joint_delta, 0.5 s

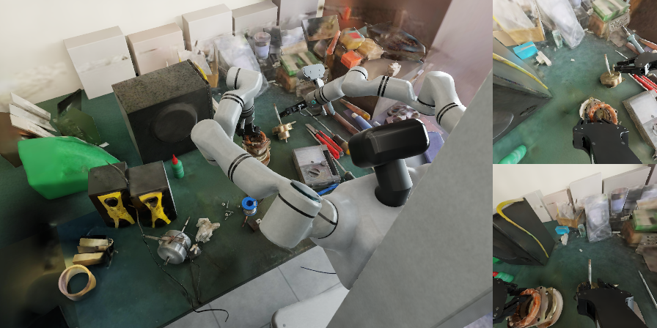R joints 71 91 -131 -56 -108 -44 210, 558 -15 98, 51 40 -76, 33 -91 -26, 26. L joints -69 -81 115 59 107 84 -187, 479 160 114, 24 -13 -96, -49 -87 0, 16. Camera -313 430 1015, 59 -20 -78, -32 -95 0

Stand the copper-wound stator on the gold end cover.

R500501500499499501501501 L501495495477491487547484
